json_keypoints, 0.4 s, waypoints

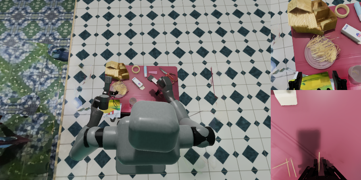R 389 -159 27, 0 0 -100, 64 -77 0, 11. L 364 233 188, 56 -9 -83, -16 -99 0, 70. Camera -26 57 1344, 32 -1 -95, -1 -100 0
{"right": {"points": [389.8, -159.5, 146.6, 379.5, -147.8, 26.7, 399.2, -171.2, 26.6]}, "left": {"points": [297.2, 243.4, 287.6, 356.7, 188.1, 188.5, 371.0, 277.1, 188.4]}}

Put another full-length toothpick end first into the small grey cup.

{"right": {"points": [390.2, -159.5, 127.4, 379.7, -147.6, 7.4, 399.9, -171.3, 7.3]}}
